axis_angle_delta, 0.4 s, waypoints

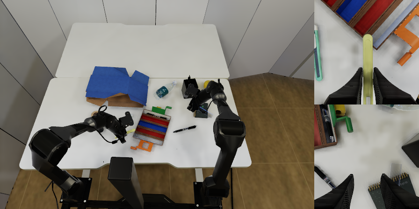R 437 -239 106, 16 33 -93, 89 -46 -1, 38. L 267 114 69, 15 -24 -96, -89 -46 -3, 14. Camera -144 -48 997, 54 0 -84, 4 -100 3

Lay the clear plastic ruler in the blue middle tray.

right position: 1.0 -6.7 -1.5; rotation: 0.55 -0.32 -0.77 6.7; gripper: 4.2
left position: 1.5 -3.9 1.3; rotation: 0.05 -0.06 -1.00 12.8; gripper: 0.0
